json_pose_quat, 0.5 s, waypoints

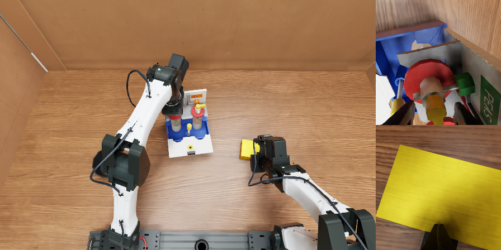R 294 -211 55, 53 6 -85, 10 -100 -1, 0. L 435 104 181, 20 -5 -98, 98 -5 21, 36. Camera -18 47 923, 46 1 -89, 1 -100 -1
{"right": {"position": [0.294, -0.211, 0.055], "rotation": [0.019, -0.960, -0.045, -0.276], "gripper": 0.000}, "left": {"position": [0.435, 0.104, 0.181], "rotation": [0.087, 0.722, 0.684, 0.059], "gripper": 0.036}}

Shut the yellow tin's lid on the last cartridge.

{"right": {"position": [0.291, -0.212, 0.068], "rotation": [0.014, -0.960, -0.045, -0.276]}, "left": {"position": [0.434, 0.104, 0.182], "rotation": [0.090, 0.722, 0.683, 0.062], "gripper": 0.031}}
